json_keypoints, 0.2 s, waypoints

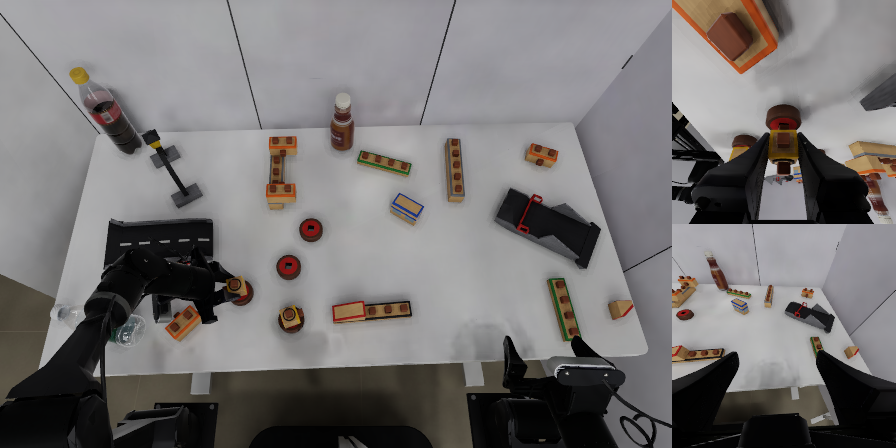R 103 -313 182, 87 -5 -50, -4 -100 3, 100. L 246 218 53, 14 -47 -87, 97 26 1, 31. Camera 2 13 852, 43 -1 -90, -2 -100 0
{"right": {"points": [-0.4, -307.6, 242.1, 105.6, -253.2, 180.5, 101.3, -372.8, 184.0]}, "left": {"points": [230.0, 274.7, 156.9, 271.1, 224.4, 52.8, 221.7, 211.1, 52.2]}}

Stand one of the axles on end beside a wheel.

{"right": {"points": [-0.4, -307.6, 242.2, 105.6, -253.2, 180.6, 101.3, -372.9, 184.1]}, "left": {"points": [229.9, 274.6, 154.0, 264.8, 222.6, 49.8, 226.5, 212.5, 49.5]}}
